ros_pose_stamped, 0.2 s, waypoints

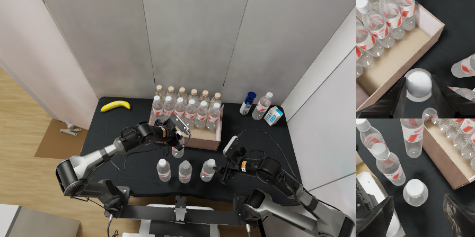R 126 -152 265, 35 52 -78, 83 -55 1, 62. L 237 32 275, 41 -46 -79, -75 -66 0, 32. Camera -163 2 1057, 53 4 -85, 6 -100 0
right_pose: {position: {x: 0.1259, y: -0.1516, z: 0.2650}, orientation: {x: -0.830, y: -0.446, z: -0.297, w: 0.156}}
right_gripper: {position: 0.0617}
left_pose: {position: {x: 0.2373, y: 0.0321, z: 0.2749}, orientation: {x: 0.862, y: -0.389, z: 0.295, w: 0.134}}
left_gripper: {position: 0.0316}

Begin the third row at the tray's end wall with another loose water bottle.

right_pose: {position: {x: 0.1198, y: -0.1499, z: 0.2590}, orientation: {x: -0.832, y: -0.450, z: -0.285, w: 0.157}}
right_gripper: {position: 0.0623}
left_pose: {position: {x: 0.2754, y: 0.0645, z: 0.3649}, orientation: {x: 0.879, y: -0.318, z: 0.333, w: 0.128}}
left_gripper: {position: 0.0000}
